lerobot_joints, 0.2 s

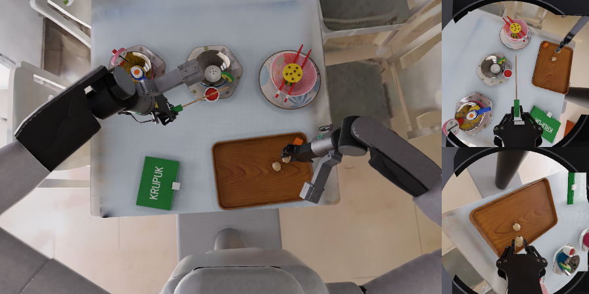R joints 47 70 -69 -113 -16 -29 62, 306 -180 81, -2 37 -93, 37 87 34, 24. L joints -107 50 116 -102 -64 51 -36, 435 142 191, 11 -29 -95, -94 -34 0, 15. Camera 201 25 1012, 15 -1 -99, -6 -100 0
{"right_j1.pos": 47.4, "right_j2.pos": 70.2, "right_j3.pos": -68.9, "right_j4.pos": -113.3, "right_j5.pos": -15.9, "right_j6.pos": -29.1, "right_j7.pos": 61.6, "right_grip.pos": 34, "left_j1.pos": -107.3, "left_j2.pos": 50.4, "left_j3.pos": 115.7, "left_j4.pos": -101.9, "left_j5.pos": -64.3, "left_j6.pos": 50.8, "left_j7.pos": -35.9, "left_grip.pos": 21}

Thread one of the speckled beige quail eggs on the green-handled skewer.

{"right_j1.pos": 49.7, "right_j2.pos": 67.6, "right_j3.pos": -65.7, "right_j4.pos": -114.6, "right_j5.pos": -13.5, "right_j6.pos": -18.1, "right_j7.pos": 60.2, "right_grip.pos": 0, "left_j1.pos": -107.3, "left_j2.pos": 50.4, "left_j3.pos": 115.7, "left_j4.pos": -101.9, "left_j5.pos": -64.3, "left_j6.pos": 50.8, "left_j7.pos": -35.9, "left_grip.pos": 0}
